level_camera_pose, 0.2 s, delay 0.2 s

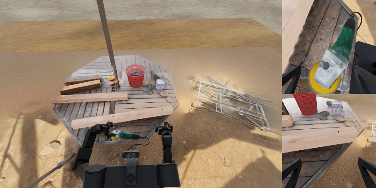R 194 1011 491, -4 39 92, 100 2 3, 99. L -257 1121 484, 70 68 22, 33 -4 -94, 94. Camera 1243, 0 77 64, 100 0 0
R548753373496539592600502503099 L436780371570568522533496406094

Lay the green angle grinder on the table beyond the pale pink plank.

R550747372498538593600501502099 L436781371569572509515497401094
